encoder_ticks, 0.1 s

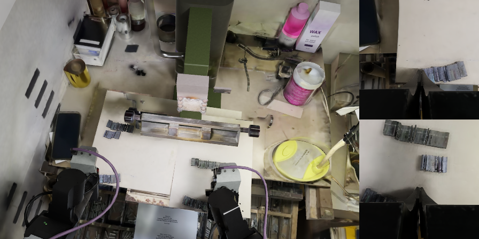R joints 33 47 8 -2 17 16, 213 -138 21, 77 16 -62, 18 -98 -3, 0. L joints -14 43 6 1 -9 -6, 229 199 20, 80 -3 -60, -5 -100 -1, 0. Camera 9 -44 901, 43 2 -90, 9 -100 2
2421,2578,2142,2024,2237,2230,0,1894,2540,2111,2055,1950,1978,0

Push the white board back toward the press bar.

2417,2582,2140,1996,2230,2223,0,1818,2585,2127,2051,1868,1901,0
